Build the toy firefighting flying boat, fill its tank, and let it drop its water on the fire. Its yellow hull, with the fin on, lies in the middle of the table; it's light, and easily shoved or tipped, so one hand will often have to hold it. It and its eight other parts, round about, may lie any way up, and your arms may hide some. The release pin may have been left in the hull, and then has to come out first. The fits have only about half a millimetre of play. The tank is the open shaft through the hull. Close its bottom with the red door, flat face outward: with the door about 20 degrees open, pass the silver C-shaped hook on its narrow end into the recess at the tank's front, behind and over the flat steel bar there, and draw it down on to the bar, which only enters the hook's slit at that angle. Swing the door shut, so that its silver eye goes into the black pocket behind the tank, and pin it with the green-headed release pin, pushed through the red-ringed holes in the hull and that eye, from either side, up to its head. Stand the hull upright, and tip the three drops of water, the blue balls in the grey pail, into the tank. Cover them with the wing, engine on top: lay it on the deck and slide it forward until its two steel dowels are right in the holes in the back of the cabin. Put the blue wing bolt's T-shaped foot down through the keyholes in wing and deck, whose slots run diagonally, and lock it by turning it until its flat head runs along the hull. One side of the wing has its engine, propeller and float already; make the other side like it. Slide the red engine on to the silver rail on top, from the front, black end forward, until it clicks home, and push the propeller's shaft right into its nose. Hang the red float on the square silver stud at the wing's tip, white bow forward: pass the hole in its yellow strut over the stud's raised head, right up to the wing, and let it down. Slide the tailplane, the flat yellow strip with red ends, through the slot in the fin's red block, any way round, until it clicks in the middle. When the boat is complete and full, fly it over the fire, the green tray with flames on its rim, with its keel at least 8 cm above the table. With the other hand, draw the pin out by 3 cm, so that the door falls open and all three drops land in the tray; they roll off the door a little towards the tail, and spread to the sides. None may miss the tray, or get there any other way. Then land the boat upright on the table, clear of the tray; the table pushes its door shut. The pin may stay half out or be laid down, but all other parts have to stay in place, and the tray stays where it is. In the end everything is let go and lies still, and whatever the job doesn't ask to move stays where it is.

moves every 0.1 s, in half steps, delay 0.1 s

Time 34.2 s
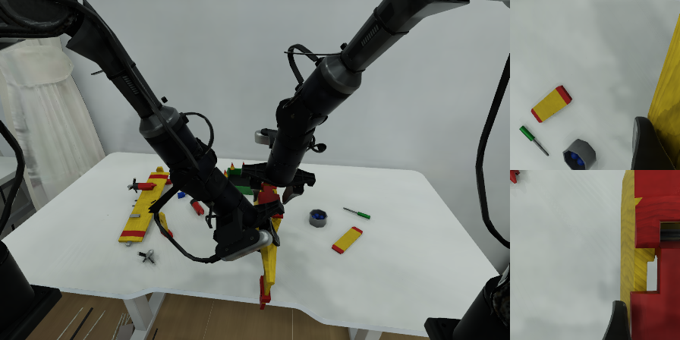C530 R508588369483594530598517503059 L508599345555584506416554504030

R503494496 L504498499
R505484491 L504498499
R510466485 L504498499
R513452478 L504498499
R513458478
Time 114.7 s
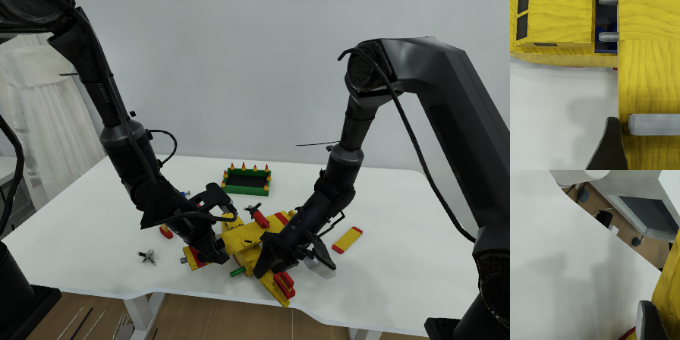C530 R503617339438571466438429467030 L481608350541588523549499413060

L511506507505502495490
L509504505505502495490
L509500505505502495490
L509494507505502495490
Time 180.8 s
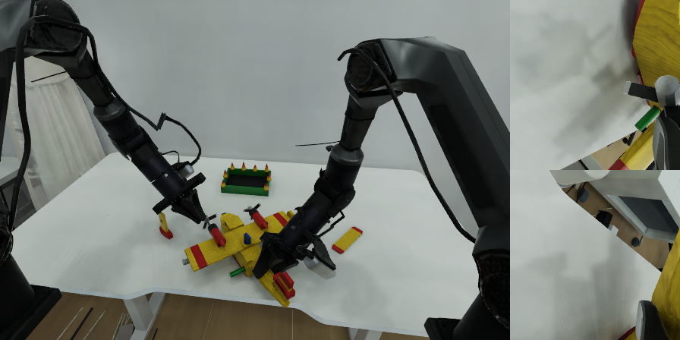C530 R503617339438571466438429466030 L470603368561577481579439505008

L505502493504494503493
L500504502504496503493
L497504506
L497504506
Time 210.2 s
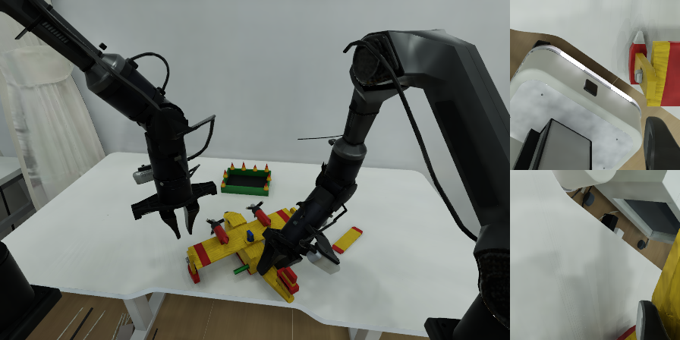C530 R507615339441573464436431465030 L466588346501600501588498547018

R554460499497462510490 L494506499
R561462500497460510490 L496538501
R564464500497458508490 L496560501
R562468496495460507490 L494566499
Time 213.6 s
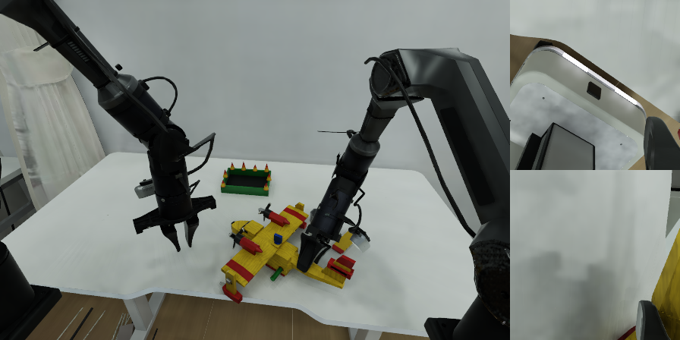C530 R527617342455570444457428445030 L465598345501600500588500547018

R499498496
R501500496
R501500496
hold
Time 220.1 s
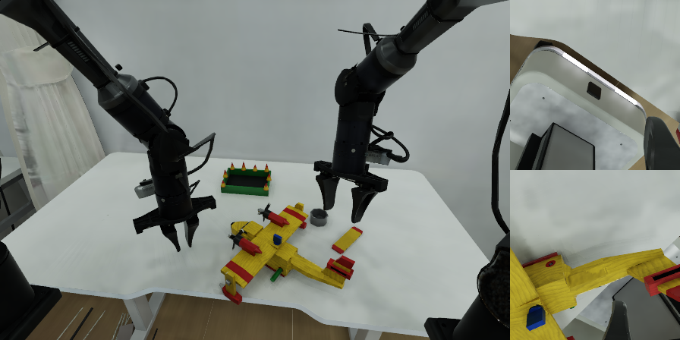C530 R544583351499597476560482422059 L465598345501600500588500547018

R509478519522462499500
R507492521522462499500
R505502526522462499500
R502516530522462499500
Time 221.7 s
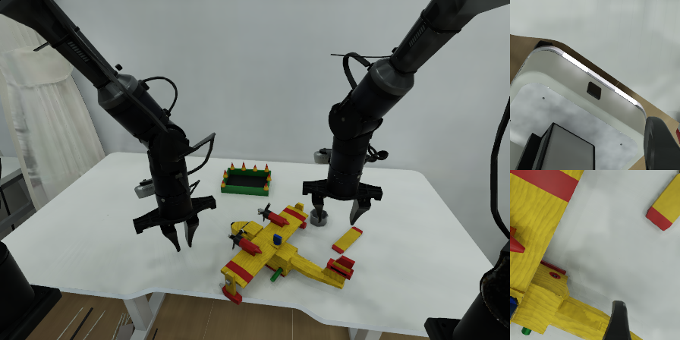C530 R542595359504599510599497487059 L465598345501600500588500547018

R476522517516460502500
R474520514517458504500
R471520512515458504500
R469518510515458504500
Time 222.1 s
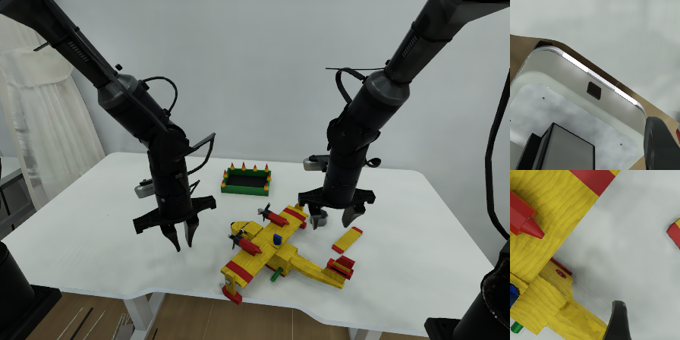C530 R539599360500599517600498508059 L465598345501600500588500547018

R469518508515458504500
R467516506515458506500
R466516504515458506500
R464514503515458508500
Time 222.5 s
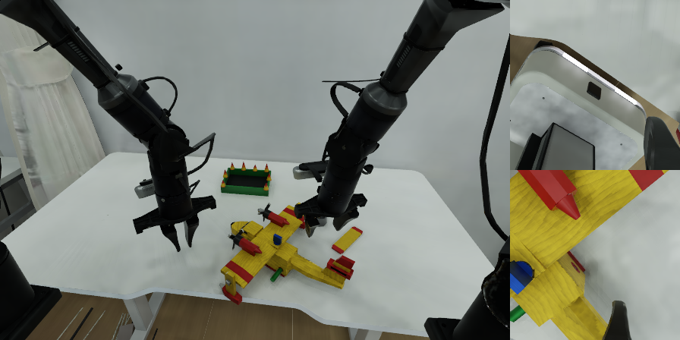C530 R536602359495598521596499528059 L465598345501600500588500547018

R462514501515458508500
R461512497515456508500
R459510495513458508500
R459508491513458508500
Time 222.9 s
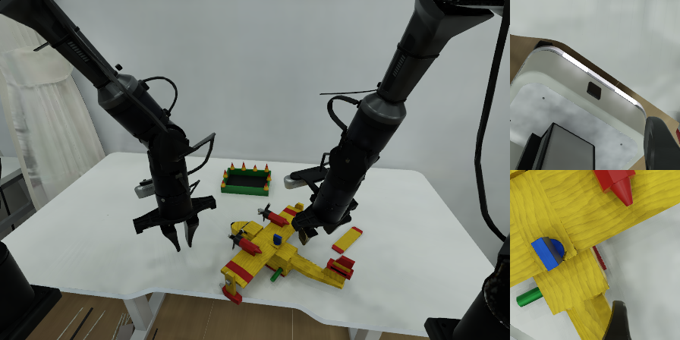C530 R531604357487596524588500548059 L465598345501600500588500547018

R458508489513458510500
R458508487513458510500
R460506487513462510500
R465502492511470509500
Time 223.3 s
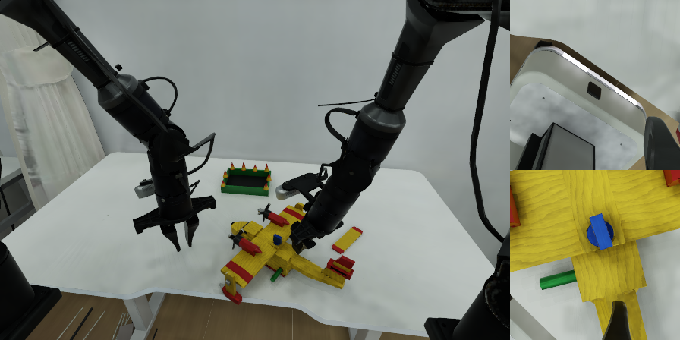C530 R526606354478594525576501565059 L465598345501600500588500547018

R471500494509476509500
R473500495509480509500
R475500493509480509500
R475498493507480507500
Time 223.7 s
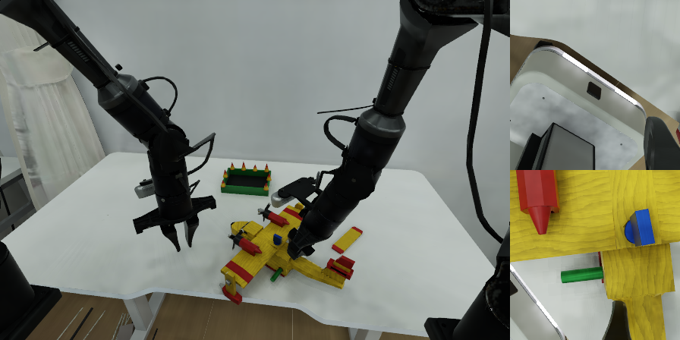C530 R523607352473593525568501573059 L465598345501600500588500547018

R477498495507484507500
R477498497507484507500
R482498498507488507500
R484498502505492505500
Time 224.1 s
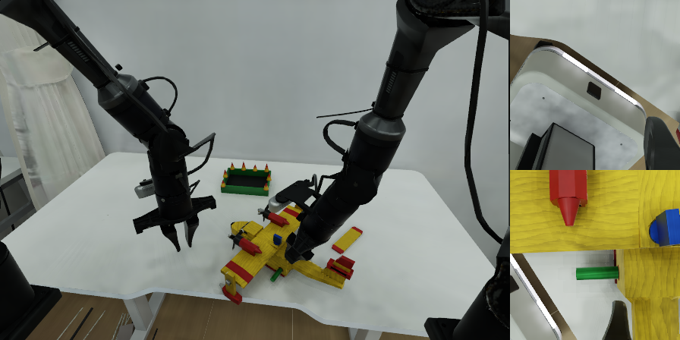C530 R521607350470592524564501577059 L465598345501600500588500547018

R487496506505494505500
R489496506503496506500
R489496506505498505500
R489496508505498505500
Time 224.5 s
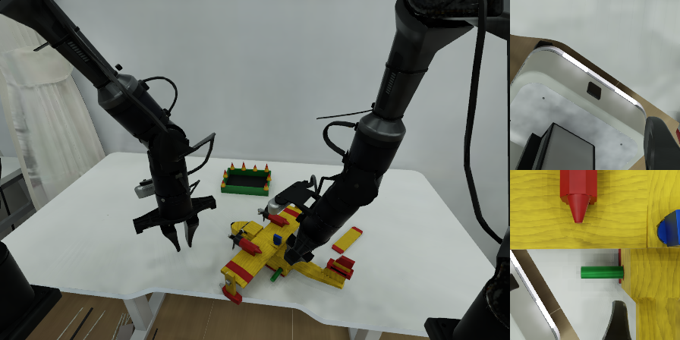C530 R520607350469592524562500579059 L465598345501600500588500547018

R491496507
R497498504
hold
hold
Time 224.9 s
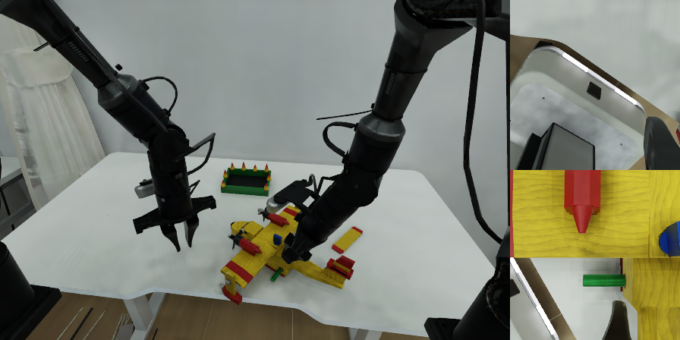C530 R519607351467591525561500579059 L465598345501600500588500547018

hold
hold
R493516507
R489528509
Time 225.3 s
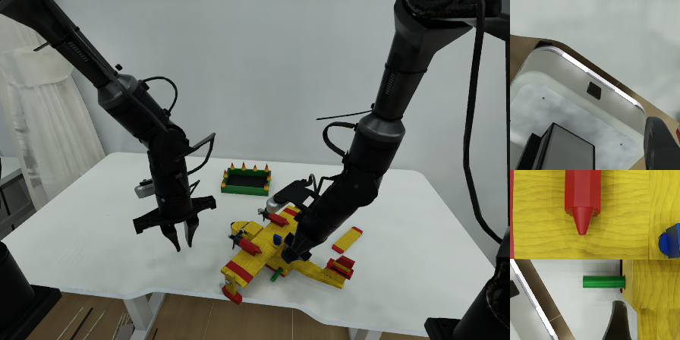C530 R519607351467591525561501579059 L465598345501600500588500547018

R486534516
R484522516
R484516516
R486514514
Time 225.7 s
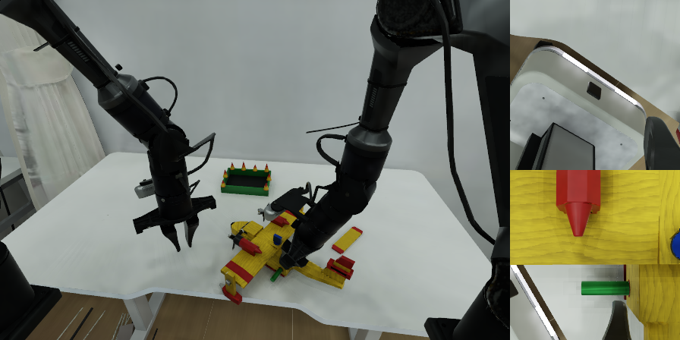C530 R518613352468591524562501579059 L465598345501600500588500547018

R488514514
R488512514
R488510514
R487510512
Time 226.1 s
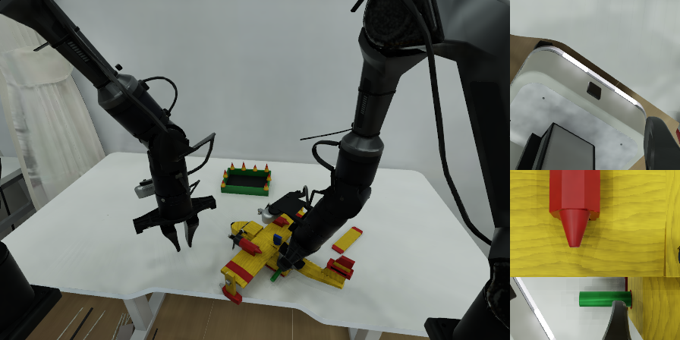C530 R517615353468591524562501579059 L465598345501600500588500547018

R487512512
R489506509
R491502509
R493498509
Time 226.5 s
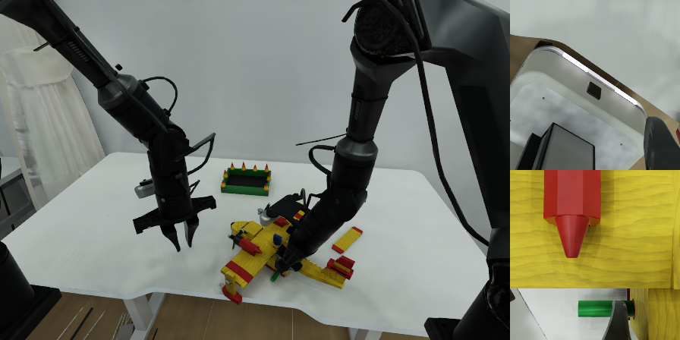C530 R517617353468591524562501579059 L465598345501600500588500547018

R493496507
R493496507
R493496507
R495498507
R497498504
hold
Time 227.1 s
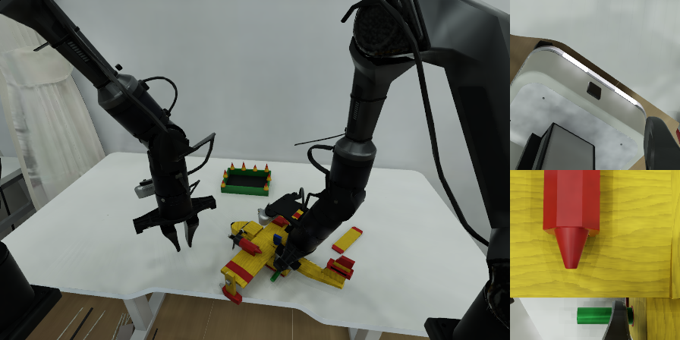C530 R516617354467591525561501579059 L465598345501600500588500547018

hold
hold
R500500500500502500460
R500500500500502500460
R500500500500502500460
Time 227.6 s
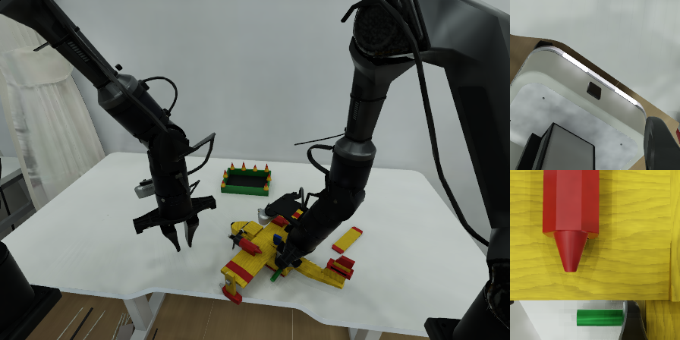C530 R516617354467591525562500579044 L465598345501600500588500547018

R500500500500500500460
R500500500500500500460
R500500500500500500460
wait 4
R500492498
R500484498
R500468500
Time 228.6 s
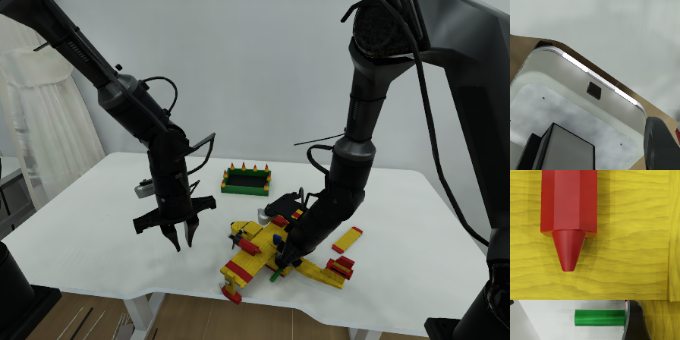C530 R516617354467591525562500579044 L465598345501600500588500547018

R500454502500498500490
R493452509500494502490
R486454518504488503490
R483462526505484505490
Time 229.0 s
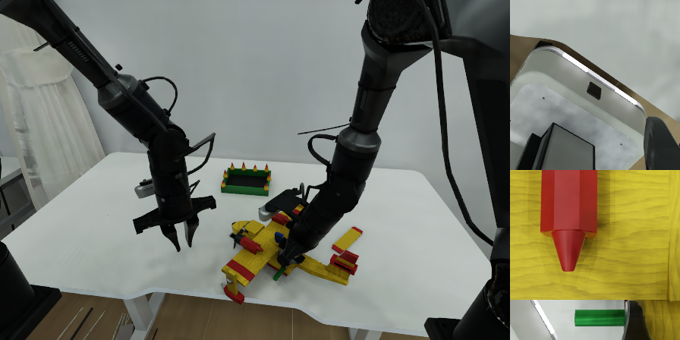C530 R517613352469593521559501580044 L465598345501600500588500547018

R482468535507484505490
R481472539507484505490
R481472537507484505490
R481474537507484505490
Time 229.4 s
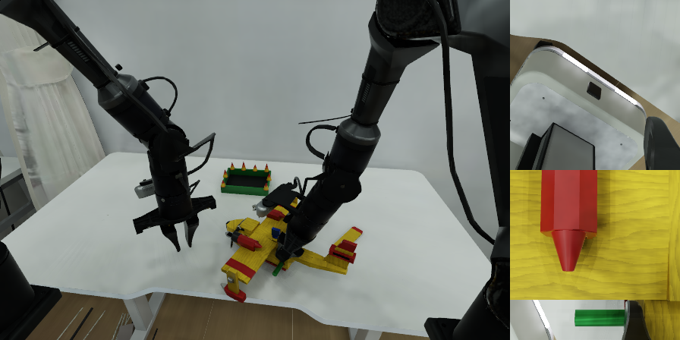C530 R515611355467593518551501586044 L465598345501600500588500547018

R482476535507486505490
R484480530507488505490
R487486526505490505490
R489494522504494503490
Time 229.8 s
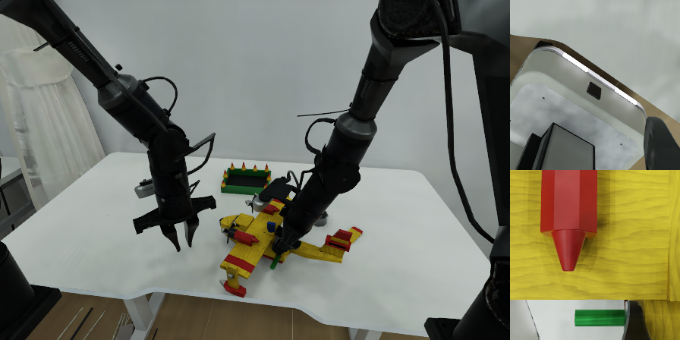C530 R513610358465592517545500590044 L465598345501600500588500547018

R490498519503496506490
R490502515503498506490
R490502515505500505490
R488504516505500507490
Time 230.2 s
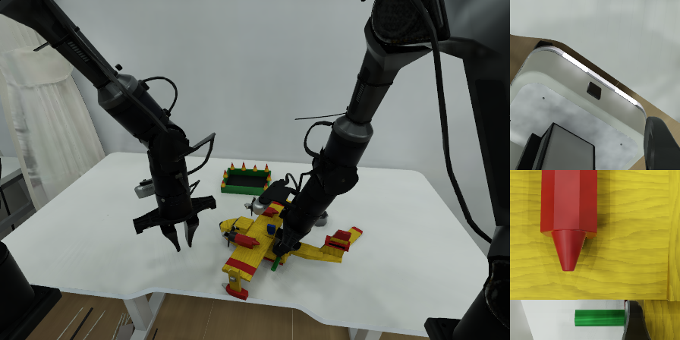C530 R514613358466593515543501590044 L465598345501600500588500547018

R486502518505500507490
R486502518505500507490
R486500518505500507490
R486496518505500507490
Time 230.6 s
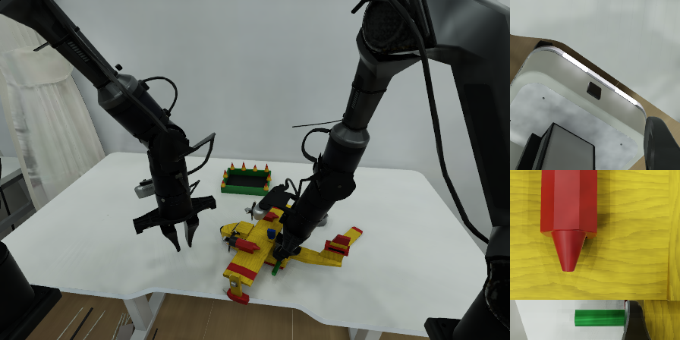C530 R513616358466593515543501590044 L465598345501600500588500547018

R488500516505500507490
R492504513505500505490
R492504513505500505490
R493504511
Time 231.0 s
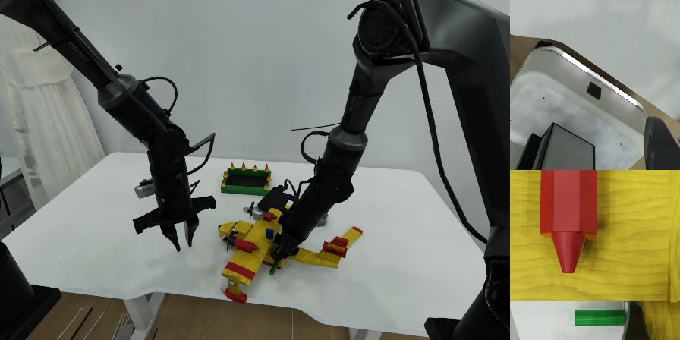C530 R512617359464592516543501590044 L465598345501600500588500547018

R495502511
R497500508
R497500508
R497500508
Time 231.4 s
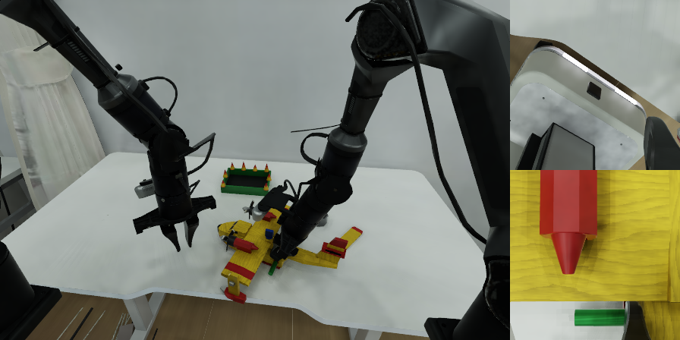C530 R512617359464592517542500591044 L465598345501600500588500547018

R497500508
R497500506
R499500506
R499500504
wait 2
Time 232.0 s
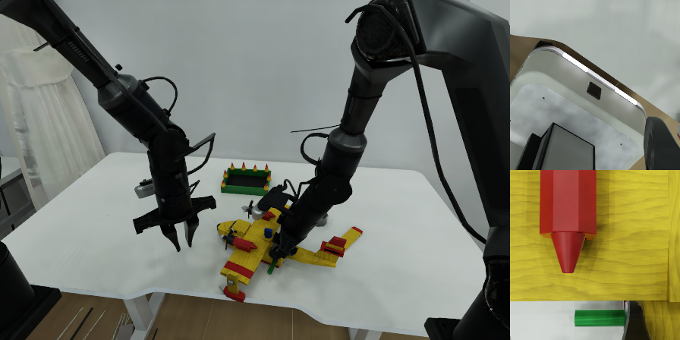C530 R511617360463591517543500590044 L465598345501600500588500547018

hold
hold
R502500500500502500514
R502500500500502500512
R502500500500500500510
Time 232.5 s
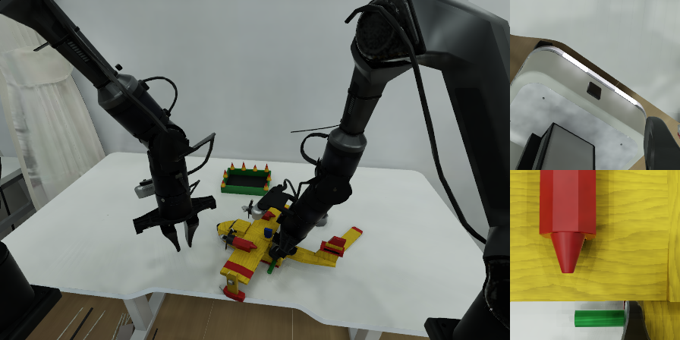C530 R511617361462591518544500590054 L465598345501600500588500547018

R503500496
R505502493
R505502493
R507494491 L500496502498498500540
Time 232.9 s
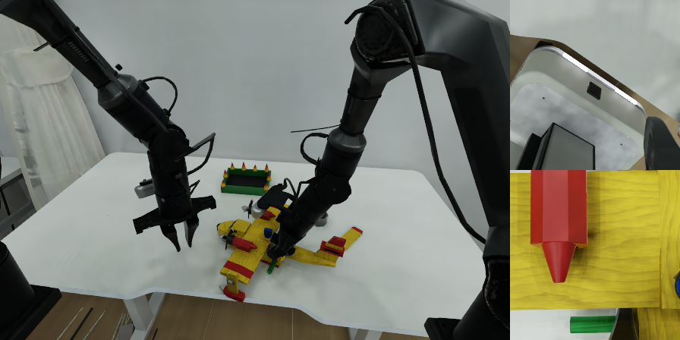C530 R511617361462591518544500590054 L465598345501600500588500547018

R511486489 L501492504496496501540
R519468487 L501484508492494501527
R525454489 L504474512488490502508
R536452495499508496500 L503468510484488502500
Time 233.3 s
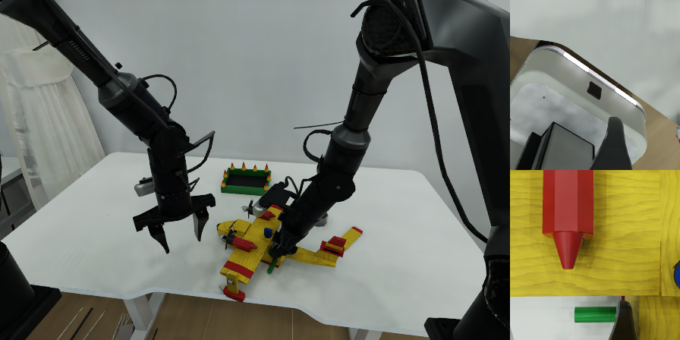C530 R512613360461590518543500590054 L465597346500600497587501549059

R547456502499514494500 L503464508482486500500
R558464515499524492500 L505462505480488499500
R566470524499532492500 L507460505479488497500
R567478532499536492492 L510466503479488495500
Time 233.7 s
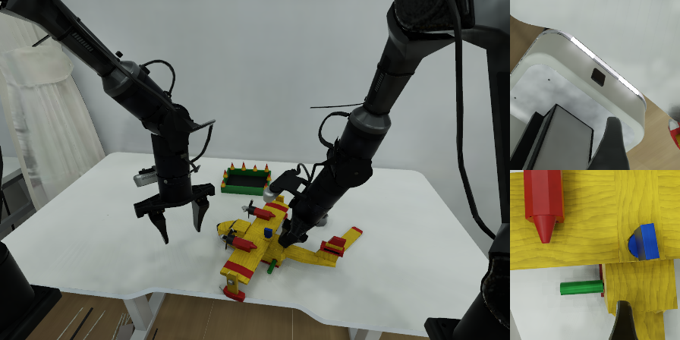C530 R520606363465591522552499585054 L464592348499599487583507555059

R565482536499538492492 L510474503479490495500
R559488539499540492495 L512486502481490492500
R554492543501540492500 L510498503481490492500
R549494548503540494500 L513506504479488493500
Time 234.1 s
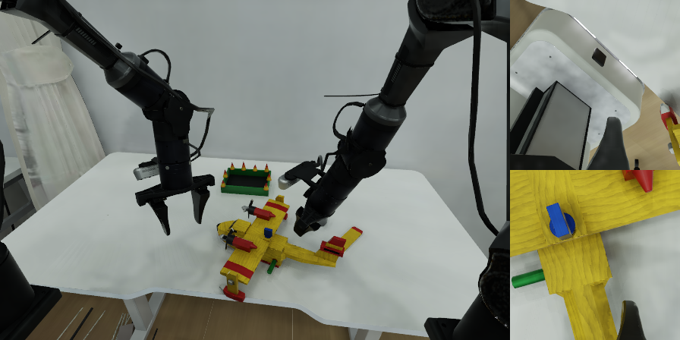C530 R529605368474593527569499572048 L465590349503598478580510559059

R547496548503540494500 L513508506479488493500
R548500544503540496500 L515506508481488490500
R550504540499542496500 L515506508482488488500
R551508534497544494500 L515506508482488488500
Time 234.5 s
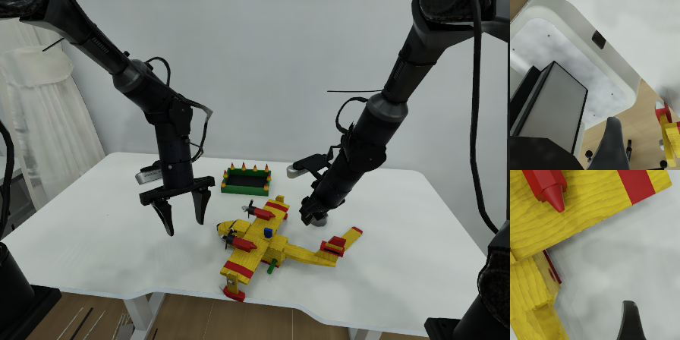C530 R536604375481592533582496558048 L466592351509595469576513563059

R551508532497544494500 L517506510482488488500
R550506528497544496500 L518506512482488486500
R550506526496544497500 L518504514482488486500
R551508522496544497500 L518504516484488484500
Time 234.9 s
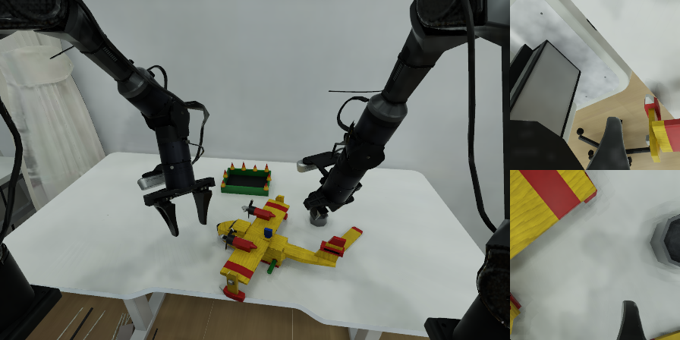C530 R543606380490593535592495538048 L467595353516591462573515567059

R551508520494544497500 L518502516484488484500
R548508514492542497500 L518502518486488484500
R546508510492540497500 L516502518486488484500
R545510506490540499500 L517502520488486483500
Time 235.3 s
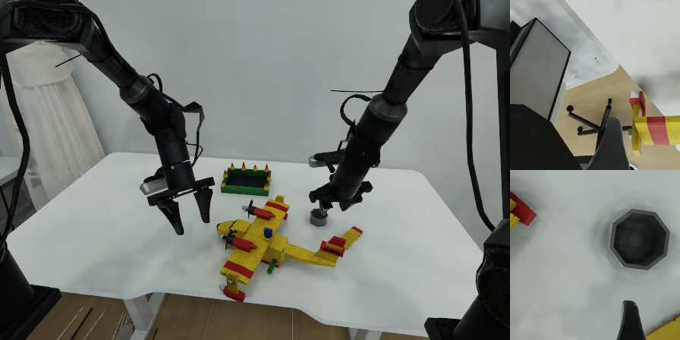C530 R550607383499594534599495516048 L469597356526587457569514571059

R543510504490540499500 L517502522488486483500
R540510501490538499500 L517502524487486481500
R538510497490538501500 L517500524487488481500
R536510495490538501500 L516500526489488481500
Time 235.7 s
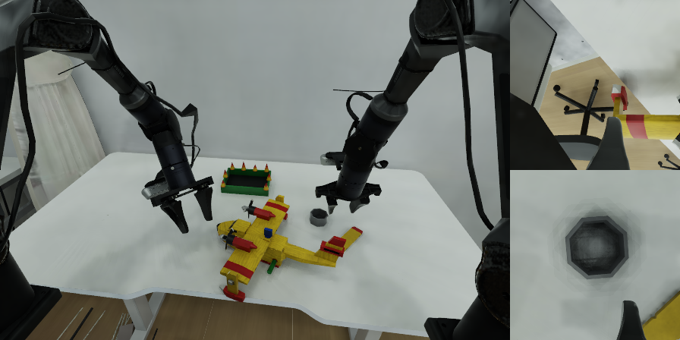C530 R557608384505595529600496495048 L470599360535582455565514575059

R535510493488540504500 L516500526491486481500
R531510492488540504500 L516500528491486479500
R529512490487540506500 L516500528491486479500
R525512489487540506500 L522502527493486479500
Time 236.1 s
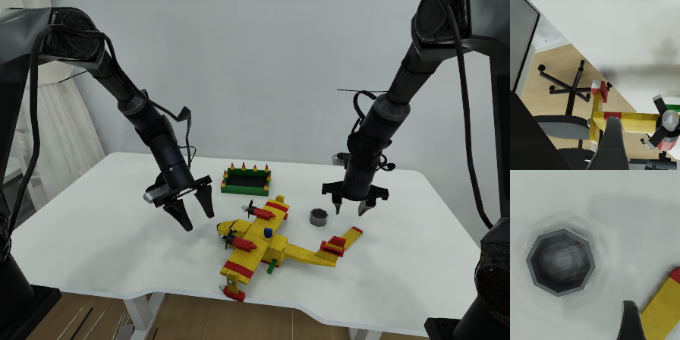C530 R562610383509597523597497475048 L471601364546576455560511579059

R523512487487540506500 L525504525495488478500
R518510486487538506500 L533508522495488478500
R516510486485538508500 L537512521495488476500
R512510484485540510500 L539516521497486476500
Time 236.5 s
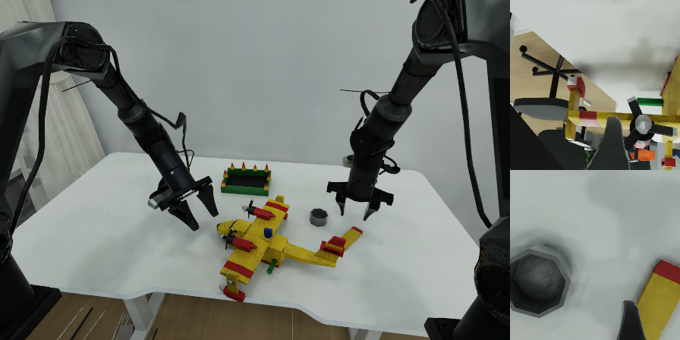C530 R565612382509598515590498456048 L474604367556571456555508583059

R508510483485540512500 L539516521497486478500
R504510483485536512500 L537516521499486480500
R502508486487530510500 L533514524502486482500
R500506488489526508500 L529512524502488484500
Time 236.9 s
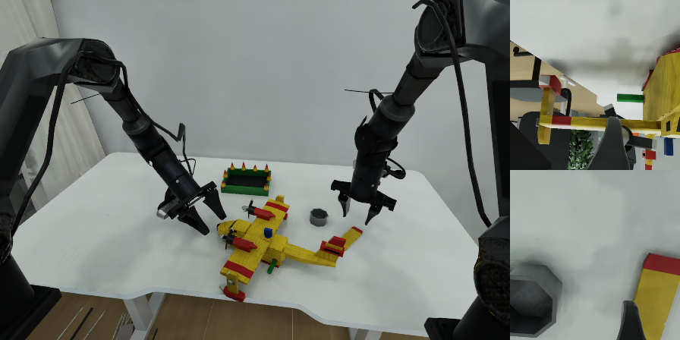C530 R566613380506600508579500438048 L479608369565564459550505586059

R498504488491520507500 L523510523502488488500
R499504490491518507500 L519508522503490490500
R499502490491518507500 L517506522503490492500
R497502492491516507500 L517510520503490492500
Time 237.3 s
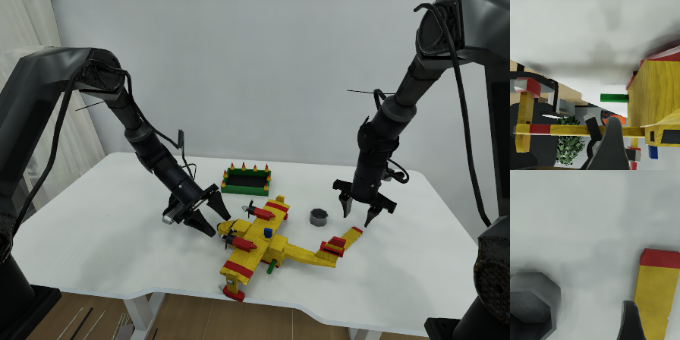C530 R566614380503600504573501431048 L481610371570561462546501589059

R497502492493512505500 L514508516501492494500
R497502492494510503500 L514504514501494494500
R497502492494508503500 L512502517503494494500
R497502492494506503500 L512500515503496496500
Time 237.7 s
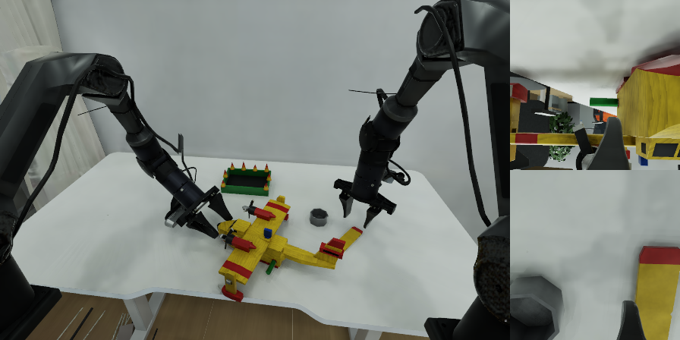C530 R566614379501600502569501428048 L482612372572560464544501590059

R497500492494506503500 L510496513503496496500
R499500492496504503500 L508494511
R499500494 L508494511
R499500496 L507494509
